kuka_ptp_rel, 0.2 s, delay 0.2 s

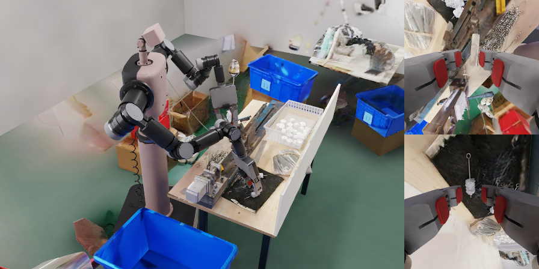R joints -45 93 -139 60 28 -74 6, 588 -218 60, 29 20 -94, -58 82 0, 52. L joints -135 -105 146 -97 -27 118 5, 438 141 188, 22 -15 -97, -96 -21 -18, 49. Camera 457 -1623 1346, -8 82 -56, 99 10 0

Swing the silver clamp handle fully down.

R: PTP_REL {A1 0.32, A2 -0.64, A3 0.08, A4 2.87, A5 0.37, A6 -2.45, A7 0.95}
R: GRIP(52.0)
L: PTP_REL {A1 1.63, A2 -0.26, A3 0.48, A4 -1.92, A5 0.98, A6 0.84, A7 -2.77}
L: GRIP(54.3)
